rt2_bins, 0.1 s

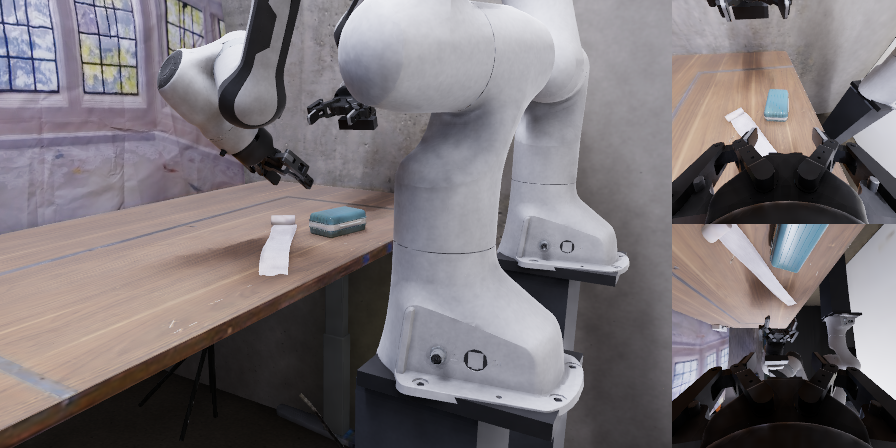R 449 -245 244, -11 94 -33, -99 -11 2, 85. L 434 -81 134, -17 -76 -63, -98 19 3, 85. Camera -218 846 313, 50 -84 -23, -86 -51 0

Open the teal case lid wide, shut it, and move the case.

0 131 128 126 137 129 129 0 130 118 122 122 129 128 0
